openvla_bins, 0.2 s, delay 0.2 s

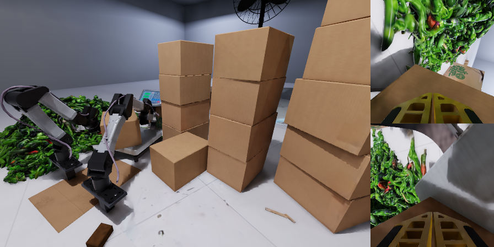R -339 -7 1215, -31 41 86, 29 90 -33, 0. L -631 23 1098, -19 17 97, -21 -97 13, 0. Camera 615, 0 -93 -36

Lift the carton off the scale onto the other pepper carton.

110 131 122 126 123 129 0 141 125 133 128 129 128 0
